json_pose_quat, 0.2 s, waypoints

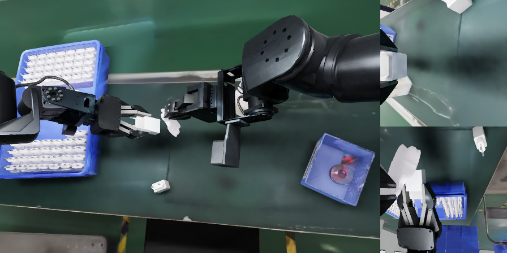R 337 -47 225, 1 87 -50, 0 50 87, 9. L 326 38 173, 3 -64 -77, 100 8 -3, 36. Camera 160 -194 715, 28 20 -94, 5 -98 -19
{"right": {"position": [0.337, -0.047, 0.225], "rotation": [0.004, 0.004, 0.866, 0.501], "gripper": 0.009}, "left": {"position": [0.326, 0.038, 0.173], "rotation": [0.240, 0.633, 0.696, -0.240], "gripper": 0.036}}

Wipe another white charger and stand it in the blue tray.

{"right": {"position": [0.333, -0.035, 0.216], "rotation": [-0.002, 0.001, 0.866, 0.500], "gripper": 0.000}, "left": {"position": [0.330, 0.041, 0.175], "rotation": [0.248, 0.642, 0.683, -0.245], "gripper": 0.000}}
